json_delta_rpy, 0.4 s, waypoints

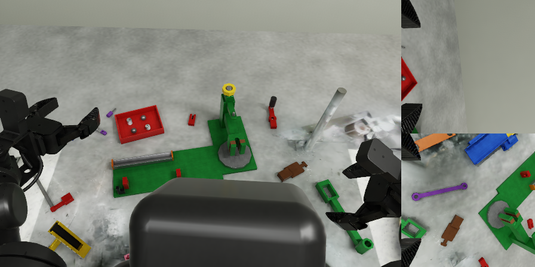R 306 -277 156, 33 42 -85, 87 -48 10, 105. L 479 331 249, 92 -27 -29, -27 -96 4, 105. Camera -20 18 833, 59 2 -81, 4 -100 0

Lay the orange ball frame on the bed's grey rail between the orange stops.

{"right": {"position": {"x": -69.7, "y": 73.0, "z": -72.4}, "rotation": {"roll": -9.6, "pitch": 9.2, "yaw": 23.9}}}
